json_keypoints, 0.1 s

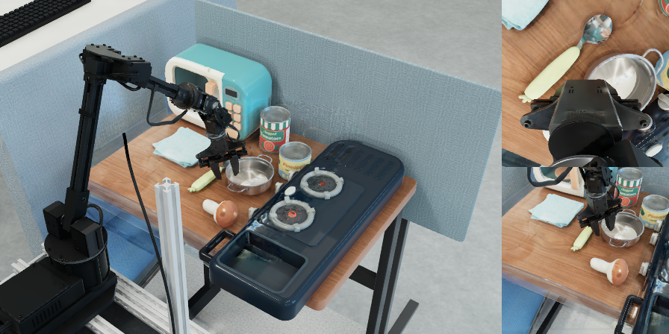R 363 -14 35, 15 -13 -98, 75 -63 20, 28. Camera -431 -683 841, 63 48 -61, 61 -79 1
{"arm": {"points": [345.5, 2.0, 152.7, 345.1, 1.7, 30.3, 381.1, -28.9, 39.7]}}

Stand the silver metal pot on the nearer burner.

{"arm": {"points": [347.2, -1.2, 142.9, 347.7, -1.0, 20.5, 383.5, -32.0, 30.1]}}
